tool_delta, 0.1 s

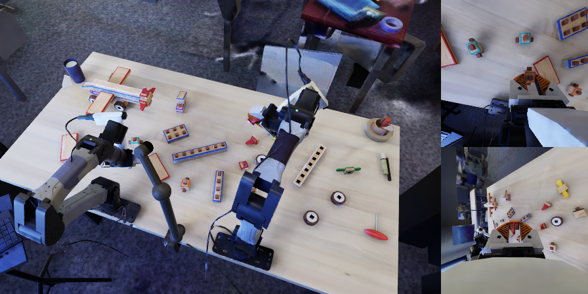R 115 774 597, -52 60 60, 66 73 -16, 30. L -343 975 546, 7 94 35, 100 -6 -4, 31. Camera 1037, 0 85 53, 100 0 0

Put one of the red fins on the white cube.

R500500500500500500470 L499485515509502494469
